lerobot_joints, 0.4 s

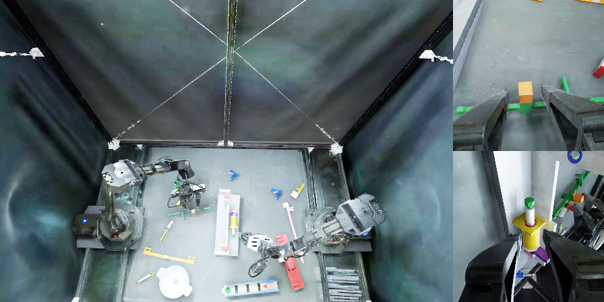R joints 24 2 45 -80 37 8, -37 -75 86, 34 67 -66, -2 71 70, 21. L joints 40 22 25 -46 79 146, 75 146 53, -78 -18 -59, -17 98 -8, 32. Camera -219 19 1244, 45 -2 -89, 1 -100 2
{"right_j1.pos": 23.9, "right_j2.pos": 1.8, "right_j3.pos": 44.5, "right_j4.pos": -79.8, "right_j5.pos": 37.0, "right_j6.pos": 7.5, "right_grip.pos": 34, "left_j1.pos": 40.4, "left_j2.pos": 21.7, "left_j3.pos": 25.0, "left_j4.pos": -46.4, "left_j5.pos": 78.6, "left_j6.pos": 146.3, "left_grip.pos": 51}

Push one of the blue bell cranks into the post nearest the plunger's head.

{"right_j1.pos": 23.9, "right_j2.pos": 1.8, "right_j3.pos": 44.5, "right_j4.pos": -79.8, "right_j5.pos": 37.0, "right_j6.pos": 7.5, "right_grip.pos": 34, "left_j1.pos": 40.4, "left_j2.pos": 21.7, "left_j3.pos": 25.0, "left_j4.pos": -46.5, "left_j5.pos": 78.6, "left_j6.pos": 146.4, "left_grip.pos": 0}
